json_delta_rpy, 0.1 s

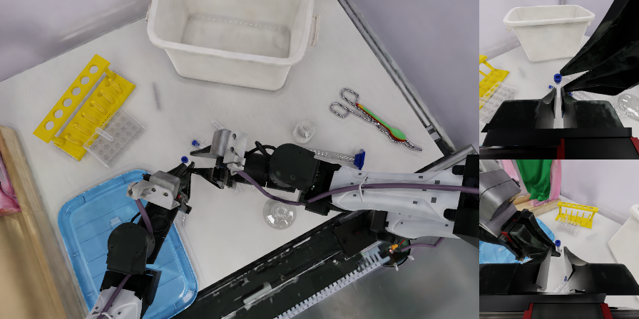R 291 -2 166, 63 77 -4, 77 -63 0, 27. L 300 17 127, 64 -76 -10, -76 -65 1, 10. Camera 141 -27 741, 19 -9 -98, -47 -88 -1

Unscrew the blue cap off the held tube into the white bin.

{"right": {"position": {"x": 1.6, "y": 2.4, "z": 0.1}, "grip": 0.35}, "left": {"position": {"x": -0.6, "y": 0.3, "z": -1.6}, "rotation": {"roll": 0.1, "pitch": 0.4, "yaw": 0.2}, "grip": 0.00}}
